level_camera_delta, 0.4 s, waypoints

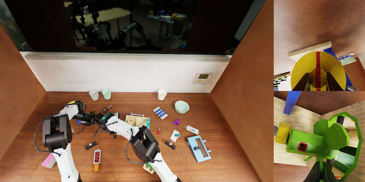R -81 796 403, 34 84 42, 89 -43 13, 3. L -240 811 453, 74 66 10, 12 -28 95, 18. Camera 886, 2 73 69, 100 -3 0

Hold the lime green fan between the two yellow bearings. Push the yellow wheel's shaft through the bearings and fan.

R500508506499500499497 L500501500500500500486
